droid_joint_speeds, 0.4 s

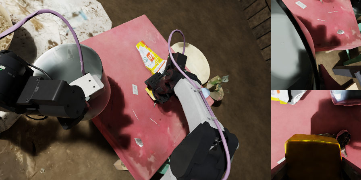R joints 21 122 94 -47 9 35, 446 -167 66, 30 -6 -95, -27 -96 -2, 61. L joints -70 69 52 -31 -19 -44, 163 12 202, 52 -50 -69, -41 -85 31, 5. Camera 1 3 698, 52 -13 -85, 47 -78 41

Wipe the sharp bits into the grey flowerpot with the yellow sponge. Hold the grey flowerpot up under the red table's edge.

[0.09, 0.56, 0.84, -0.29, 0.01, 0.05, 0.43, -0.40, 0.22, 0.12, -0.33, 0.00, -0.05, 1.00]
